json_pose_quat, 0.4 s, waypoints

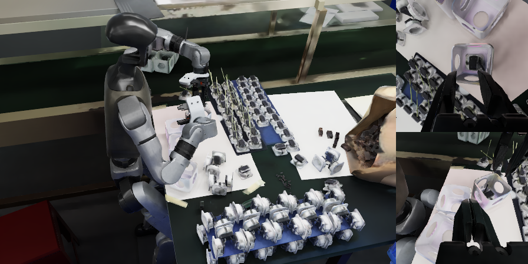R 184 -2 142, -16 87 -47, 98 18 -1, 0. L 243 108 122, -11 -39 -91, -58 77 -26, 29. Camera 21 -893 933, 16 71 -69, 98 -21 1
{"right": {"position": [0.184, -0.002, 0.142], "rotation": [0.396, -0.553, -0.657, -0.326], "gripper": 0.000}, "left": {"position": [0.243, 0.108, 0.122], "rotation": [0.112, 0.291, -0.934, 0.176], "gripper": 0.029}}

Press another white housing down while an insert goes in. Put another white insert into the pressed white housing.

{"left": {"position": [0.283, 0.158, 0.100], "rotation": [0.112, 0.521, -0.829, 0.170], "gripper": 0.028}}
